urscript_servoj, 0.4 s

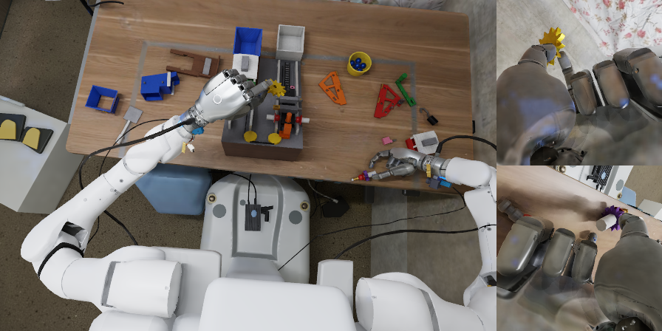R joints -84 -66 9 -85 12 17 56, 322 -365 32, -50 55 -66, -77 7 64, 39, tips -64 -136 237, -61 -188 238, -29 -143 139, -8 -144 134, 11 -149 126. L joints 65 63 12 -133 51 -7 30, 430 23 373, 64 -62 -45, 40 -23 89, 4, tips -58 159 216, -58 173 218, -33 153 124, -12 156 120, 8 161 112. Camera 107 43 1037, 20 2 -98, 8 -100 0
servoj([-1.4620, -1.1535, 0.1622, -1.4850, 0.2147, 0.2971, 0.9852]) # right
rq_move(149) # right
set_thumb([-0.064, -0.136, 0.237]) # right
set_index([-0.061, -0.188, 0.238]) # right
set_middle([-0.029, -0.143, 0.139]) # right
set_ring([-0.008, -0.144, 0.134]) # right
set_little([0.011, -0.149, 0.126]) # right
servoj([1.1393, 1.1044, 0.2068, -2.3209, 0.8842, -0.1172, 0.5276]) # left
rq_move(244) # left
set_thumb([-0.058, 0.159, 0.216]) # left
set_index([-0.058, 0.173, 0.218]) # left
set_middle([-0.033, 0.153, 0.124]) # left
set_ring([-0.012, 0.156, 0.120]) # left
set_little([0.008, 0.161, 0.112]) # left

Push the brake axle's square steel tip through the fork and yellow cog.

servoj([-1.4862, -1.1560, 0.1702, -1.5032, 0.2065, 0.2764, 0.9715]) # right
rq_move(255) # right
set_thumb([-0.056, -0.150, 0.233]) # right
set_index([-0.055, -0.170, 0.234]) # right
rq_move(255) # left
